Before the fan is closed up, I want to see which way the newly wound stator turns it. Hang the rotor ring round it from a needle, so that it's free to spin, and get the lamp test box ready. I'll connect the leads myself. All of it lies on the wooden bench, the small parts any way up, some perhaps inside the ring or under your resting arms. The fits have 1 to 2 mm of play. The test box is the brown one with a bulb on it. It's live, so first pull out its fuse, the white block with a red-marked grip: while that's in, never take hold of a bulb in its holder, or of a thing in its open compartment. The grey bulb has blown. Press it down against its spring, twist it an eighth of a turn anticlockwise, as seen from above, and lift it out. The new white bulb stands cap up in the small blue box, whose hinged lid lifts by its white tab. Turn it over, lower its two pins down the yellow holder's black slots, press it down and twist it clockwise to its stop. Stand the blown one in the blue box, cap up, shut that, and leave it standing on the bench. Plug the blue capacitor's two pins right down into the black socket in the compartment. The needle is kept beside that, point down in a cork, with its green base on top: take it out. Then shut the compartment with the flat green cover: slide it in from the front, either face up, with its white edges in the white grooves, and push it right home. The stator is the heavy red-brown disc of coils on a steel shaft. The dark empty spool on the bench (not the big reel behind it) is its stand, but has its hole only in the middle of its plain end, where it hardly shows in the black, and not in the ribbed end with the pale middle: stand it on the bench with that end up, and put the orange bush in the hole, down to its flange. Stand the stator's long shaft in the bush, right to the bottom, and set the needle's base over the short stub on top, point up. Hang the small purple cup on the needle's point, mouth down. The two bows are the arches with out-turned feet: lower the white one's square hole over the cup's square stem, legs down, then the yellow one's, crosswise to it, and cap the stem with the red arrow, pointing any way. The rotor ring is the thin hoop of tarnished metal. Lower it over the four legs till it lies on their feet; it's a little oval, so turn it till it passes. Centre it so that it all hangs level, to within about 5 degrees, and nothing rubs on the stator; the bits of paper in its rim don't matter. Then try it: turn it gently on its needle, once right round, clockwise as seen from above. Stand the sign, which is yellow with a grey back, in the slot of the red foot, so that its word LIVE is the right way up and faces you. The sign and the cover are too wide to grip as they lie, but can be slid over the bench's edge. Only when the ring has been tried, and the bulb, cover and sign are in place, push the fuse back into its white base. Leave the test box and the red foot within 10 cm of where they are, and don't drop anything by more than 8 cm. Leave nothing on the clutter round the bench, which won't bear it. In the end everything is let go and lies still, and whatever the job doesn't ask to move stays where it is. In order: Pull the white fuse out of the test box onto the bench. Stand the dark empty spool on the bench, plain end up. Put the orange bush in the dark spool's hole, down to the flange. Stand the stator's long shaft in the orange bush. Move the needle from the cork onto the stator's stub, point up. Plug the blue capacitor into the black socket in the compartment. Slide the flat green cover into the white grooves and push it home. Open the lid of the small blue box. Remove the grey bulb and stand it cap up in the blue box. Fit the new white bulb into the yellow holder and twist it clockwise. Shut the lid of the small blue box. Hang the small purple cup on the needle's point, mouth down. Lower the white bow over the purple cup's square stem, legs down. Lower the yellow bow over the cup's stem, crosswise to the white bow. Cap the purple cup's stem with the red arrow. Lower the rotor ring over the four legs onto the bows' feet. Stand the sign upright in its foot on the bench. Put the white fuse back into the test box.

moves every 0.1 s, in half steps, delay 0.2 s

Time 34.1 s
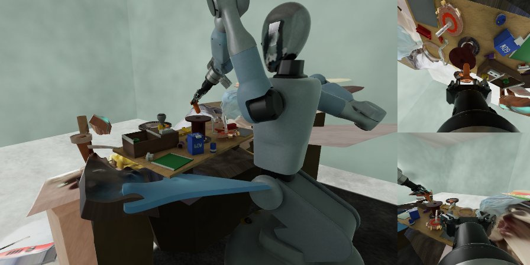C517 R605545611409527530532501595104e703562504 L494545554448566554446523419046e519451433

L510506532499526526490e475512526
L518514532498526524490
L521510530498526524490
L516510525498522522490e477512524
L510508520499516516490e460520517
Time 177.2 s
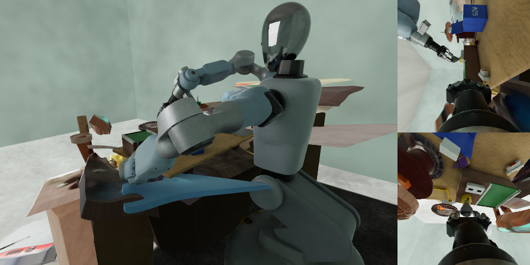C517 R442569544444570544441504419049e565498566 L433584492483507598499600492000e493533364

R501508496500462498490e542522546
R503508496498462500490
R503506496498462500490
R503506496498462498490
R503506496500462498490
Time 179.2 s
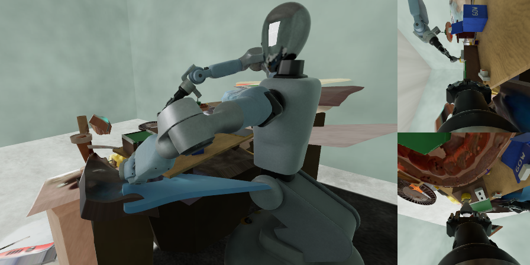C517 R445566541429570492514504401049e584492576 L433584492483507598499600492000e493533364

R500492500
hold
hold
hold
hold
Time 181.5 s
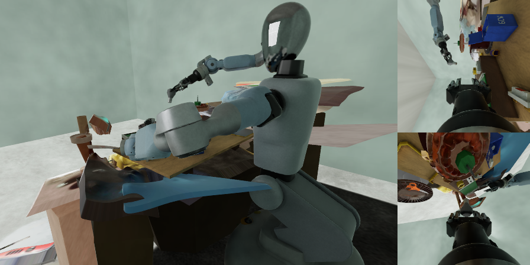C517 R459533556418546466517463409049e610491585 L444562509502499600499600501043e490536366

R517482519478500508490 L525442551508510499500
R510488514485500505490 L518462536506506499500
R505486515485500505490 L518464536505506497500
R508480514480500509490e511510506 L518458544505508497500
R510480522478502508490e515514507 L525446553509510498500
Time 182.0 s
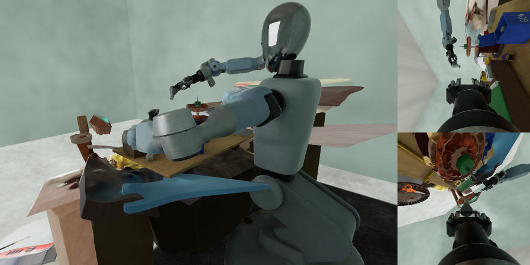C517 R463527559416534458521448417049e615496587 L449552520508495600503600504043e486541372

R507492516487502504490 L514464535505506497500e486528520
R507488516485502505490 L514466535505506497500e488530522
R509482516480500509490 L517458542507506495500
R510482524478500508490 L525452551507510493500
R505488517485502503490 L516464534505506497500
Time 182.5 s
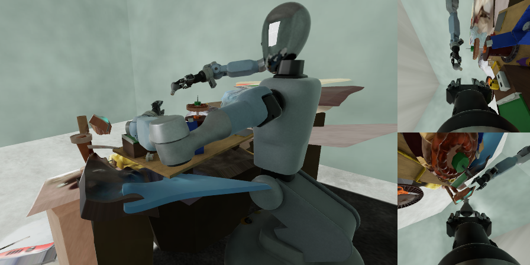C517 R465523562414523454524438425049e617499589 L453544531514490599507599509043e482546378

R509486518485502503490 L516464534505506495500
R515482519480500507490 L523458541506510491500
R517484528476500508490 L531448551508512489500
R510490520485500505490 L517464532505508495500
R514490521485500503490 L516468534505510493500
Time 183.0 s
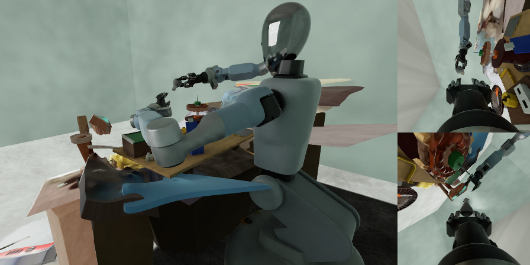C517 R468518568413509451527427437049e620504591 L459533542522484596516598513043e477551388

R518484522483500505490 L517466542504512489500
R519488528483500505490 L525466543504512489500
R514490521485500505490 L516474534503508492500e490526541
R510492514489500502490 L510486522503506494500e495524529
R510494512491500502490e504496499 L507486518503506494500
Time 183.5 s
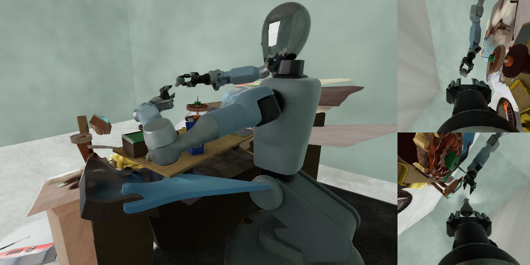C517 R472514573413499450531420448049e622507592 L464526551529478593525596514043e473555398

R510492512493500503490e502494498 L505490517501504494500
R508498514496500501490 L507488518503504496500
R506496509494500501490 L505492515502504498500
R506498509 L504494511500504498500
R505500507496500501490 L504494509
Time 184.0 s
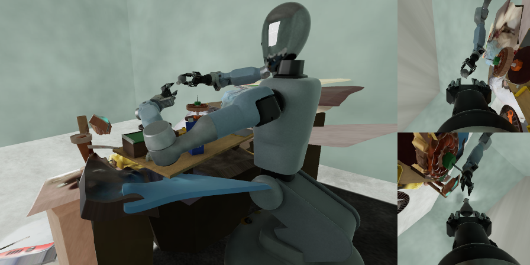C517 R474513576413495450532418452049e623508592 L465524555532475591529594515043e472558404

R505498505 L504496509500502498500e500514512
R505498507496500501490 L504496511501502496500e501516514
R504496509 L502494509
R503498507 L501496506
R501500504 L500498502
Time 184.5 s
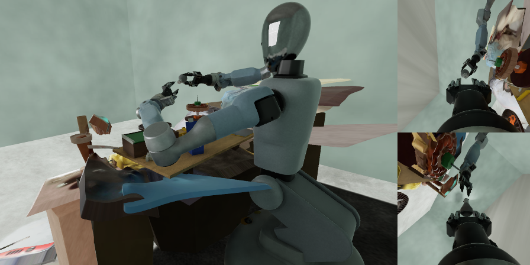C517 R475512577414493450533417454049e623508592 L466523558533474591532594515043e471560407

hold
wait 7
L505494515502502498500
L511488528
L514486533
L511490528
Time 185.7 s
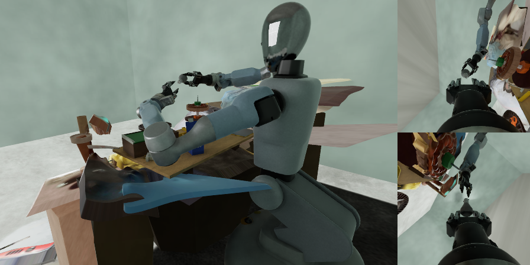C517 R475512577413493450533417455049e623509592 L467521561533473590532593516043e471560409

L510496524502500502500
L509498520e502516521
L505498515e503514517
L501498508
L502502509
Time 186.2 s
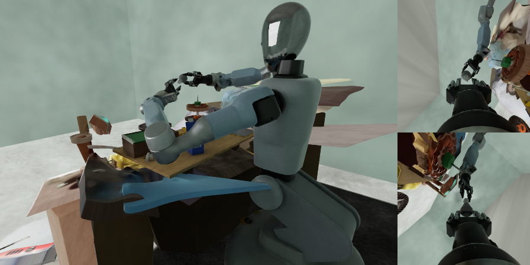C517 R475512577413493450533417455049e623509592 L469519566534472590532593517043e470562415

L504500511
L508498514
L506498513
L505502507
L502504502
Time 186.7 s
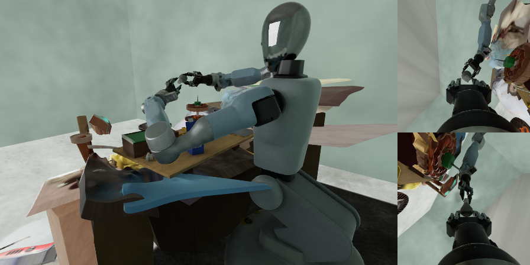C517 R475512577413493450533417455049e623509592 L470518568534472590532593517043e470563418

L502504502498500500460
L502504502498500500460
L502504500500500500470
L500502500500500500480
L500500500500500500480
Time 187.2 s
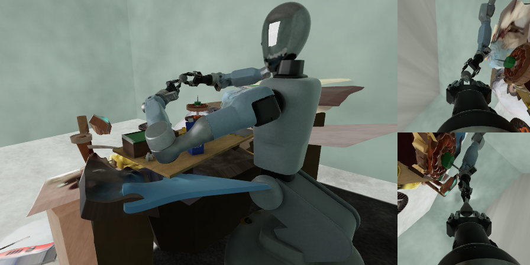C517 R475512577414492450533417455049e623509592 L470518569534473590532593517022e470563418

L500500500500500500480
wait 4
R500500500498500500518
R500500500498500500518
R500500500500500500516
R500502498500500500505
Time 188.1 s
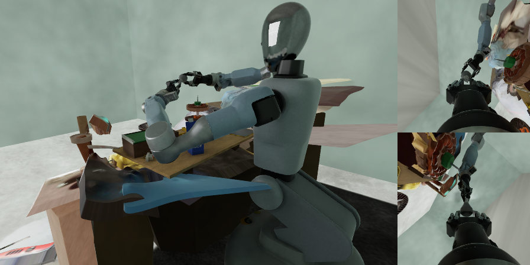C517 R475512577413492450533417455061e623509592 L470518569534473590532593517022e470563418

hold
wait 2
R517502509 L474502495494494499490
R533504520 L449502491490486498490
R544504528 L432504485487482502490
R546502525 L434510486487484504490
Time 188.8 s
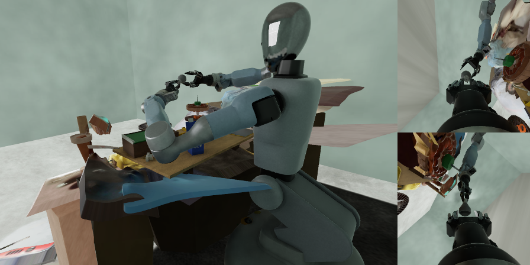C517 R480513580413492451533417455066e627509592 L463520568528477593531594513022e470561416

R544502524 L433510488487486502490
R533506500504502491465 L439526491487486504490e502500490
R523510476506504481465 L444542494486488508490e503506492
R522502459506502481474 L448548494489490506490
R517508454508502479492e532462482 L449552492488490508490
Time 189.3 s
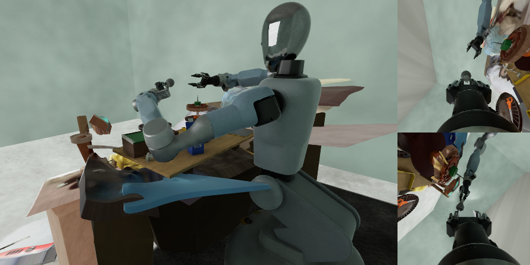C517 R488516581412502453524415452035e636508590 L449527566517490598526596505022e470559412

R513510450509502475500e526456480 L452558493486490508490
R512508447509502475500 L456560496488490508490
R512508437507504475500 L462554497490492508490
R513514429507506471500 L464550497491494506490
R511508439508502479500 L474534497493494505490
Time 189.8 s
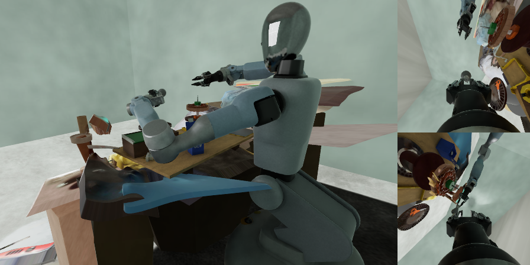C517 R489520570413526459501415447031e643499586 L439540565510501600518598497022e470559411

R509508439508502481500 L488516500e504510503
R508518434506506477500e503450474 Le504510503
R508514422506506477500e497444471 L502496500
R508518424506506477500
R508520424506506479500
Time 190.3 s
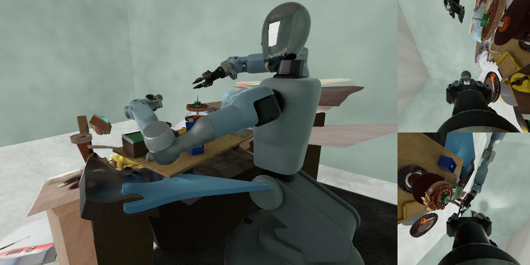C517 R490525554418545465480420443031e644489580 L436543564508504600517598495022e471560411

R506520424506506479500
R506512448505504487500
R505516450507502485500
R505524442506502477500
R505524428507500475500
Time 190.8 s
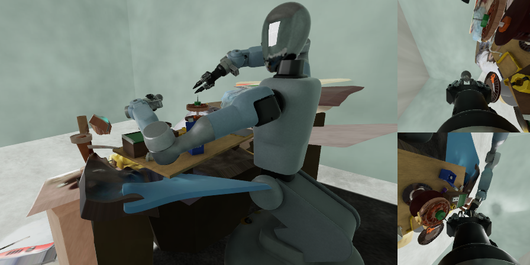C517 R491531539426561471463427442031e638477573 L436543564508503600517598495022e471560411

R504526436509500473500e447452466
R503534438512496470500e436454464
R500520457508496479500
R500524467510494477500
R501534464514492470500
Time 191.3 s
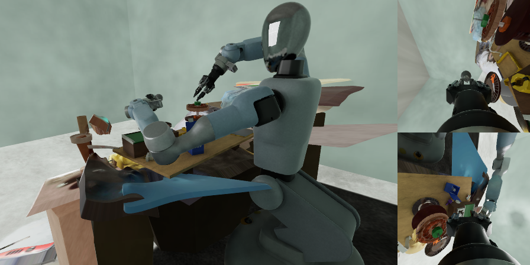C517 R491539524441577475449441437031e626466565 L436543564508503600517598495022e471560410

R497540459516486468500
R498542469516486468500e408494479
R496544477516484470500e406508491
R493546472513482472500
R492552476517482473500
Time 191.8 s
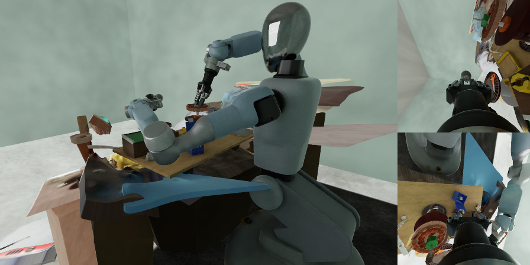C517 R493552516469594482444467424031e606462558 L436543564508503600517598495022e471560410

R492556478519480473500e400534492
R492532486511488486500e435544522
R489528484506490491500
R492530486510490490500
R493536482512488490500e444538506
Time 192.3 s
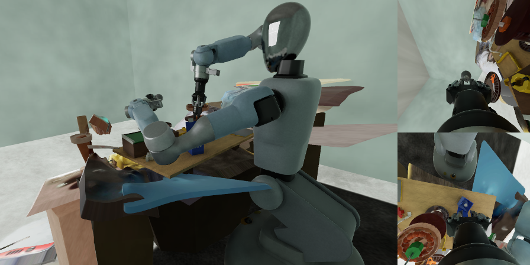C517 R493566511491599493451490413031e585468556 L436543564508503600517598495022e471560410

R494526489510490492500e453548522
R494516487503494494500
R494512491503496496500
R495512495504496499500e477530512
R497514495505496497500e476534518
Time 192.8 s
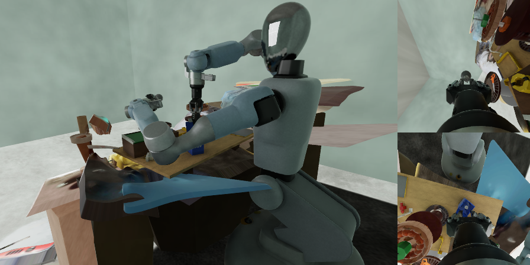C517 R492572509498600500457499410031e575475556 L436543564508503600517598495022e471560410

R498512489501496496500
R496510491502496498500
R497508493502496498500
R497508495502496498500e484516501
R496508497502498498500e485518503
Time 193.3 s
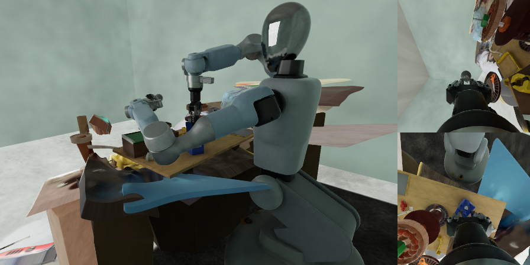C517 R492575508500600503460503409031e572479557 L436543564508503600517598495022e471560410

R497504495
R496500497
hold
hold
hold
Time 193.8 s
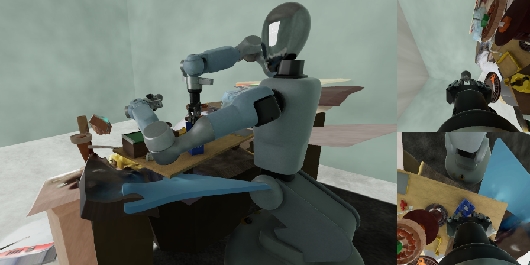C517 R491577507500600504460504408031e570481558 L436543564508503600517598495022e471560410

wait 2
R500514498
R502528500
R504542499
R504542499
R506538499
R504530499e489530514
R504526499e489530514
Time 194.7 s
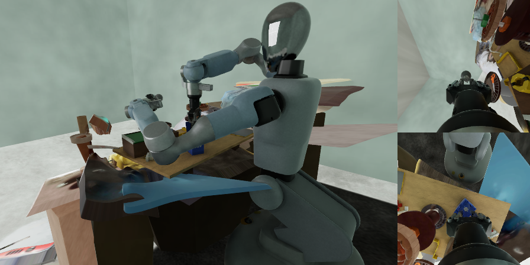C517 R491585508500600504460504408031e568485559 L436543564508503600517598495022e471560410

R505520497
R502514498
R502510500
R502510500
R502512500
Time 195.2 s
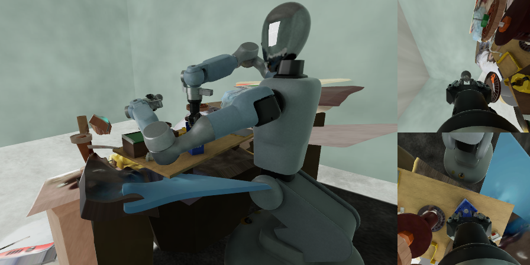C517 R492589507500600504460504408031e566488561 L436543564508503600517598495022e471560410

R502514500e495518507
R504514499e492520509
R505508497
hold
hold
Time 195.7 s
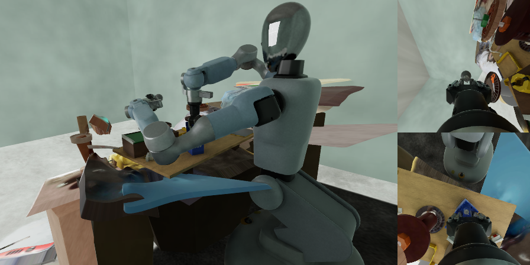C517 R492591507501600504460504408031e565491562 L436543564508503600517598495022e471560410

R502500502502500498470
R500500502502500498470
R500500498500500500479
R500500500500500500479
R500500500500500500479
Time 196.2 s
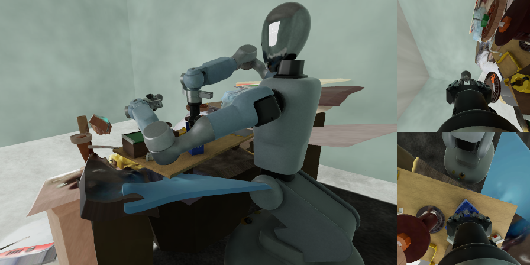C517 R492591507501600504460504408022e565491562 L436543564508503600517598495022e471560410

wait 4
R500484500
R500468500
R496446499
R496434501
R494430501
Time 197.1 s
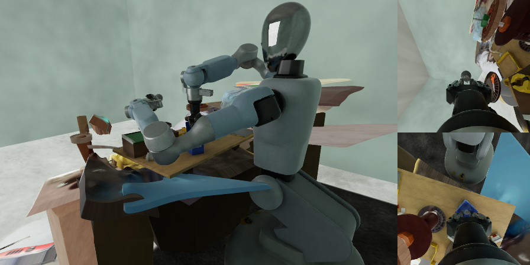C517 R493586507502600505460505408022e567488561 L436543564508503600517598495022e471560410

R494430501
R496430501
R494430501e522458480
R490428498499510514490e538448483
R488426498502518523490
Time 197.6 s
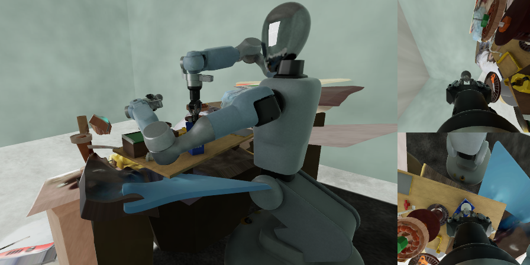C517 R492568507500600504459503409022e572480558 L436543564508503600517598495022e471560410

R496442497501514518490
R493444495501514518490
R490436500500518520490
R492442501501514518490e546458484
R488446512501516516490e542460479
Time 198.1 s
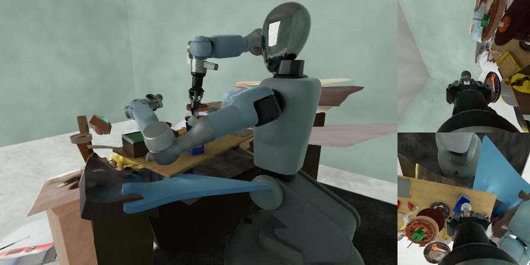C517 R489551507483598505446495416022e582470556 L436543564508503600517598495022e471560410

R481442525501522516490
R481444525501520516490
R477454536502516511490
R472460550503516507490
R466460561505518507490e505486483
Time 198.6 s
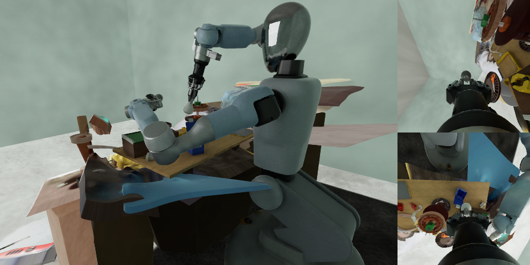C517 R485540512474596510435490425022e589464553 L436543564508503600517598495022e471560410

R477474536503510505490e506484481
R479480539504506503490
R474482554506506499490
R469480568508508499490
R478488541504506501490
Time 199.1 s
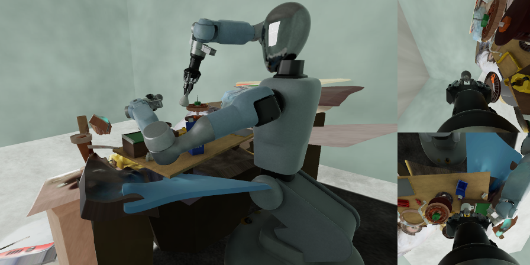C517 R478533525473595516429492430022e589462550 L436543564508503600517598495022e471560410

R482486543506502499490 L508494487495502495490
R479484557511498498490e488498488 L519488477492504490490
R473482570511500498490e486500489 L522478471492502490490
R481486545506500501490 L515484483495502495490
R486484544508496503490 L523482474491504492490
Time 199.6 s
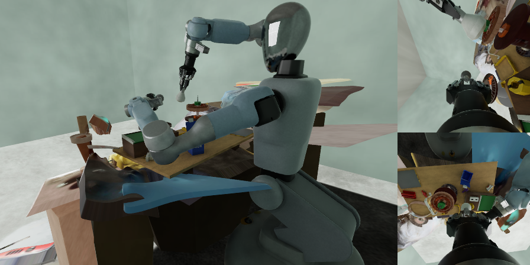C517 R472530540475594524428499431022e586463549 L439541561509508599523597490022e471557406

R487480557510490502490 L532480457484504487490
R487476571512490502490 L536468448480502488490
R490484545506496501490 L526476470489502494490
R502492543497498504490 L524480470488500498490
R512494557494498509490 L526492458478498498490
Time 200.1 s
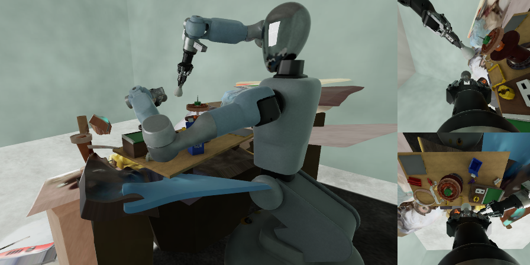C517 R470526552472591529433503426022e587465553 L446538552513520597531592477022e472551398

R519494575492498509490 L528480448476498500490
R521512561485506505490 L540480448475496502490e507478475
R523528553479516504490 L546484448473494505490e509480475
R520528544481514503490 L546484458479496506490
R516526535484512501490 L550486462481498505490
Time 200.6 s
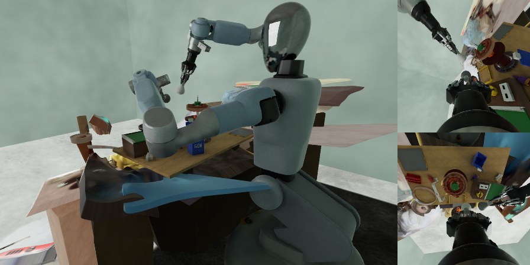C517 R474527568467592520429490430022e594468561 L454536540508543590533584457022e473545392

R513526531482516501490 L558490460479498504490
R515528537482518501490 L565488459479500506490
R511518527488512500490 L544488474487502504490
R507514520490508500490 L543492475487504504490
R505512515489508502490 L553498467481504503490
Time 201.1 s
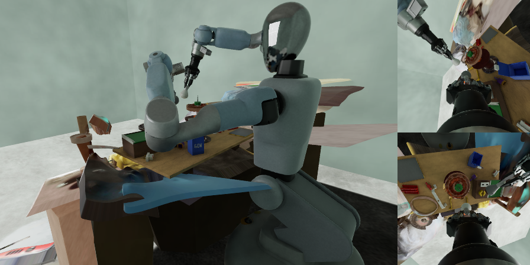C517 R477532576469594512422482440022e597472567 L466534532506556582531577445022e473541391

R510516524490512500490 L565494465481506505490e491488517
R505512515492508501490 L544494480487504504490e493494515
R501506506 L544496480487508504490
L556504470479512504490
L560506471479512506490
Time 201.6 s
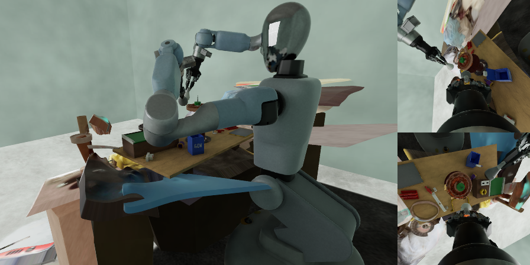C517 R479535579469595507419478446022e598474570 L478534525508569572527568432022e472537394

L556510474476516508490
L556518470472520511490e488450532
L546524474469522513490e496422520
L531528475469522513490
L518532481469520513490
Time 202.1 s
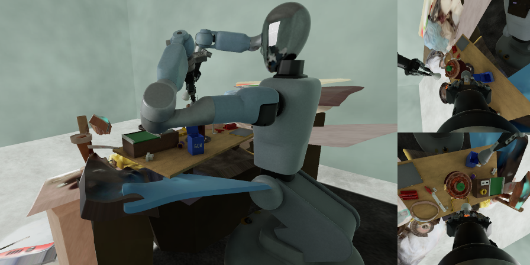C517 R479535579469595507419478446022e598475570 L493538518512585552510551415022e469526401

L509536483469520515490
L499538486469520515490
Re499492492 L492540488469518515490
Re499492492 L485542491469518515490
L485544491469518515490
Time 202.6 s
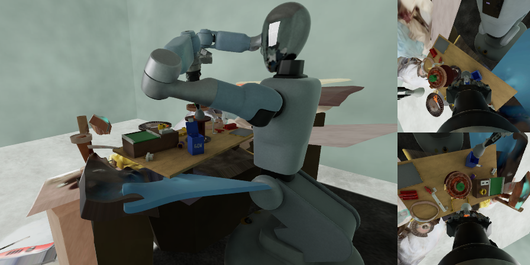C517 R478535579469595506419477446022e598475570 L497549516508597522485523404022e473501409

L481540492471516515490
L483534493475514512490e530430548
L485526495480510509490e527446542
L486514497489504506490
L492512499493502503490
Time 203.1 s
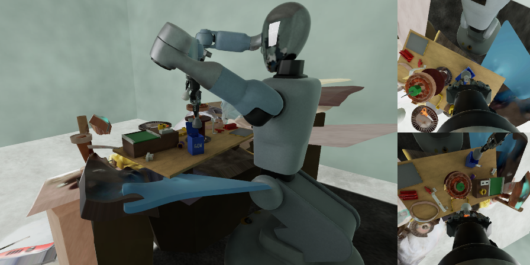C517 R479535579469595507419477446022e598474569 L495558515500600501471500404022e479485419

L494514497e519472506
L496516497e526464505
L493512495495500503490
L495512495
L496512497e523470508
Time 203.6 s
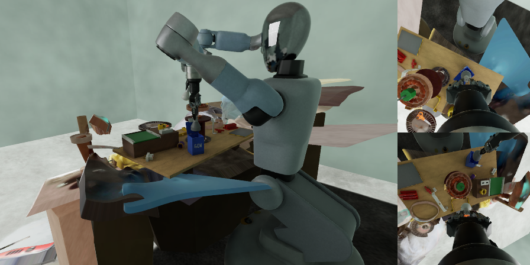C517 R479535579469595507419477446022e598474569 L494561515499600498470498405022e483479422

L496512497498502502490e529464507
L495508495
L498504498
Le509488504
Le509488504
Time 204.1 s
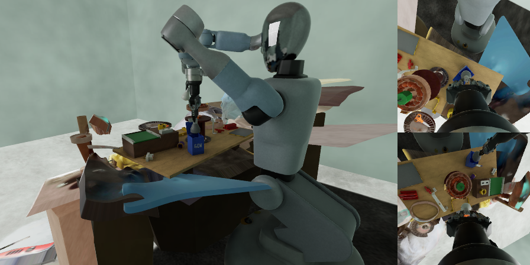C517 R479535579469595507419477446022e598474569 L494564515498600497468496405022e486475423

L496500497
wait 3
L498502498
L500506500498498500490
L500510500e522476512
L500512502e528470511
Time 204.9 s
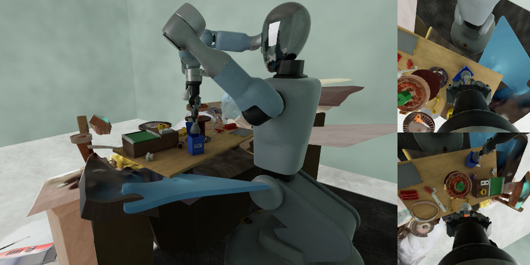C517 R479535579469595507419477446022e598474569 L494565515498600496469496405022e488473424

L494508499
L498508498
L500510498
L500514500e521480510
L500516500e524478513
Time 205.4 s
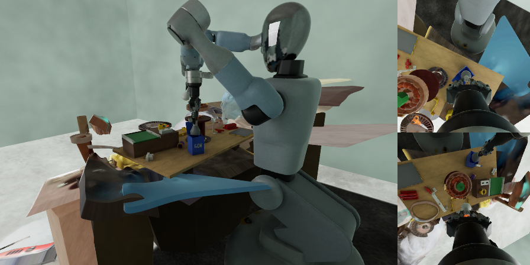C517 R479535579469595507419477446022e598474569 L494567515498600496469496405022e491469425

L496514497
L498512498
L500512498
L500516500e510492510
L500516500e512490510
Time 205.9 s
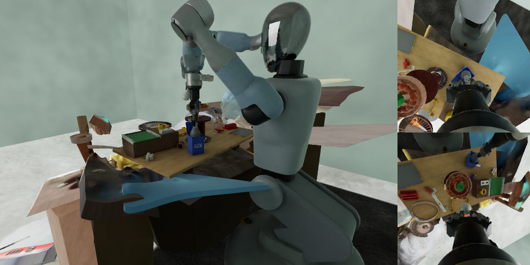C517 R479535579469595507419477446022e598474569 L494570515498600496469496405022e494467427

L498512498
L500512498
L500514500
L500516498
L498516498
